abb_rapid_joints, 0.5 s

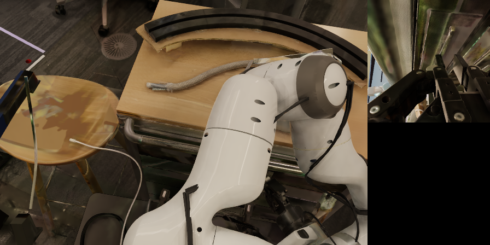R joints -4 73 -47 -142 105 44 76, 311 -112 -101, 78 63 -5, 1 -10 -100, 19. Camera -102 14 794, 51 11 -85, 21 -98 0
MoveAbsJ [-3.9,72.5,-47.2,-141.9,104.7,43.7,76.1], vmax, fine, tool0;
g_MoveTo 19.4;

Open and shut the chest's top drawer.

MoveAbsJ [-5.6,70.8,-44.3,-142.3,109.2,45.1,80.0], vmax, fine, tool0;
g_MoveTo 19.3;
